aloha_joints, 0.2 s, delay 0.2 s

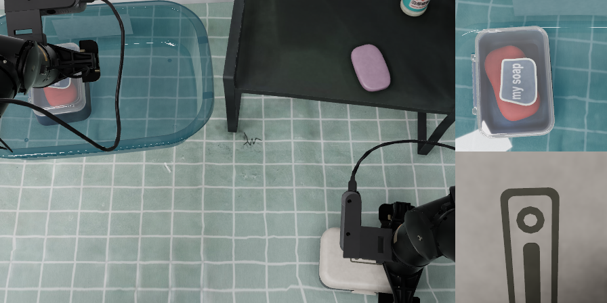R joints 19 84 -24 1 33 -64, 166 -231 12, 0 1 -100, 99 -14 0, 98. L joints -8 104 -75 7 37 -17, 444 244 138, 48 4 -88, 6 -100 -1, 99. Camera -5 9 890, 38 -1 -93, -4 -100 0
[-0.146, 1.807, -1.308, 0.129, 0.646, -0.304, 0.99, 0.323, 1.464, -0.420, 0.017, 0.569, -1.113, 0.98]

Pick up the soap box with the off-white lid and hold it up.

[-0.270, 1.776, -1.165, 0.266, 0.381, -0.324, 1.00, 0.319, 1.307, -0.533, 0.019, 0.842, -1.104, 1.00]
